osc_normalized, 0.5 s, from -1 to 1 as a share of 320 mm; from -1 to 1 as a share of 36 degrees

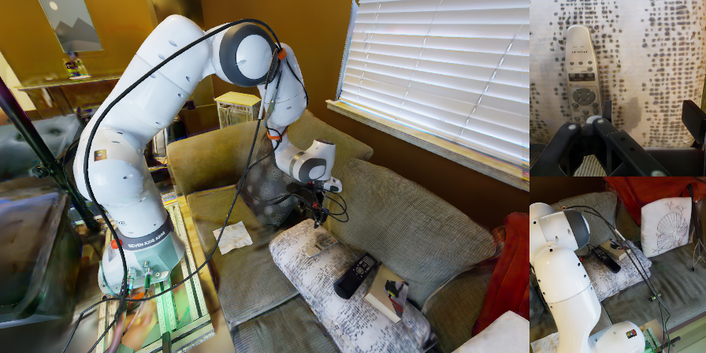R 540 -34 -156, -12 -11 -99, -10 99 -10, 68. Camera 98 -479 517, 38 71 -59, 88 -47 -1

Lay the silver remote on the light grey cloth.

[0.021, -0.126, 0.034, -0.009, 0.022, 0.013, -0.54]
